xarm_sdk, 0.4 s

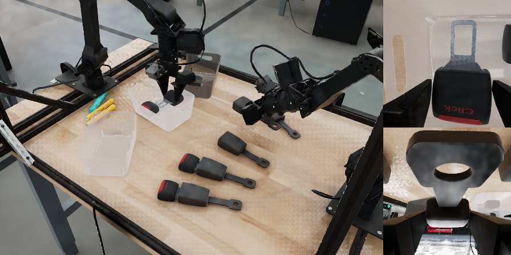R 125 -89 83, 17 80 -58, -98 21 0, 50. L 42 143 82, -16 -15 -98, 11 98 -17, 51. Camera -647 -421 705, 62 44 -65, 58 -82 0
right.set_servo_cartesian([125.0, -88.8, 82.5, -179.8, 54.4, -101.8])
right.set_gripper_position(535)
left.set_servo_cartesian([41.7, 142.7, 82.4, -170.3, -7.9, 172.0])
left.set_gripper_position(543)

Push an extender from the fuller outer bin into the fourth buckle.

right.set_servo_cartesian([125.2, -83.5, 132.4, -179.9, 52.6, -101.9])
right.set_gripper_position(95)
left.set_servo_cartesian([44.5, 149.8, 126.7, -170.3, -8.2, 172.7])
left.set_gripper_position(112)
